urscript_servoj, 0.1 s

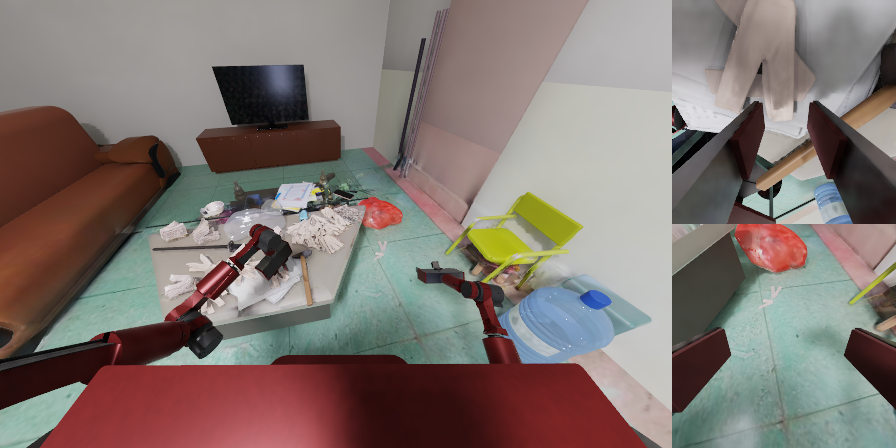R joints 110 -76 -85 -78 18 52 -10, 628 -434 39, 74 -1 -67, 0 -100 1, 91. L joints -120 -91 126 -78 -18 96 -97, 604 257 64, 9 -9 -99, 86 -50 12, 35. Torso joints 270. Base. Camera 91 0 809, 75 1 -66, 0 -100 -1
servoj([1.9253, -1.3301, -1.4846, -1.3530, 0.3151, 0.8993, -0.1775]) # right
rq_move(1) # right
servoj([-2.0873, -1.5945, 2.1998, -1.3655, -0.3078, 1.6706, -1.6848]) # left
rq_move(158) # left
set_torso([0.270])
set_base([0.000, 0.000, 0.0000])

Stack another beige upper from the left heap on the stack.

servoj([-2.0973, -1.5942, 2.1977, -1.3898, -0.3141, 1.7014, -1.6919]) # left
rq_move(162) # left
set_base([0.000, 0.000, 0.0002])
